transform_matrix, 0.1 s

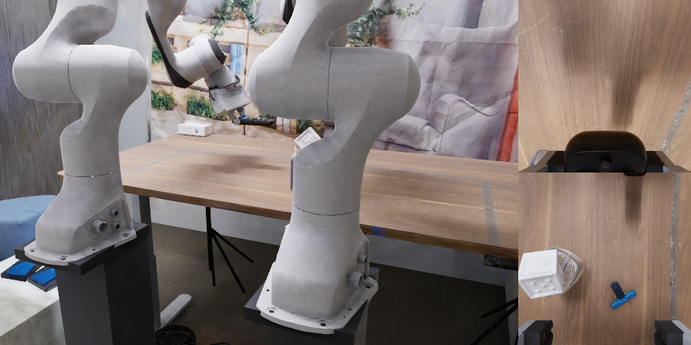R 572 -90 283, 2 1 -100, 100 3 2, 68. L 611 206 162, 3 -50 -87, 100 5 1, 41. Camera -679 -429 417, 88 39 -29, 40 -92 0
right matrix: -0.034 0.999 0.019 0.572 0.999 0.034 0.012 -0.090 0.011 0.019 -1.000 0.283; gripper: 0.068
left matrix: -0.040 0.999 0.029 0.611 0.867 0.049 -0.496 0.206 -0.497 0.006 -0.868 0.162; gripper: 0.041

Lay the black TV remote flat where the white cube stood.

right matrix: -0.038 0.999 0.001 0.566 0.999 0.038 0.005 -0.103 0.005 0.001 -1.000 0.286; gripper: 0.069
left matrix: -0.025 1.000 0.014 0.643 0.866 0.028 -0.499 0.233 -0.499 0.000 -0.866 0.079; gripper: 0.000
